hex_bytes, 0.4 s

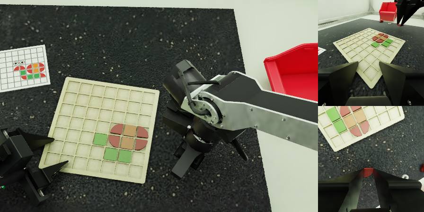R 130 647 222, -2 100 2, 57 -1 82, 23. L -142 676 223, 64 58 51, 59 5 -80, 53. Camera 691, 9 89 44, 100 -10 0

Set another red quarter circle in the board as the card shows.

A336967D37E486061AD0B7FF7FF80080780180A675
